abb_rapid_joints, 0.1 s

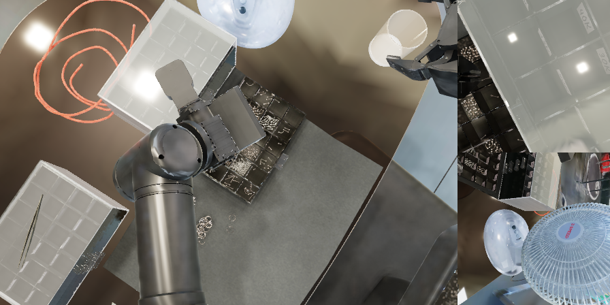R joints 81 -23 -23 -136 -26 4 5, 196 -349 234, 82 10 -56, 14 -99 4, 105. L joints -34 1 -61 -60 86 62 53, 350 -66 52, 8 -9 -99, -46 -89 4, 0. Camera 234 52 976, 9 -13 -99, -84 -55 0
T_ROB_R: MoveAbsJ [80.9,-22.9,-22.8,-136.4,-26.5,4.2,4.5], vmax, fine, tool0;
T_ROB_R: g_MoveTo 104.6;
T_ROB_L: MoveAbsJ [-33.6,1.1,-61.3,-60.3,86.4,61.9,52.5], vmax, fine, tool0;
T_ROB_L: g_MoveTo 0.4;

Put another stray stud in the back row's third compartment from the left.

T_ROB_L: MoveAbsJ [-34.0,0.6,-65.0,-59.0,93.7,53.6,56.2], vmax, fine, tool0;
T_ROB_L: g_MoveTo 0.0;
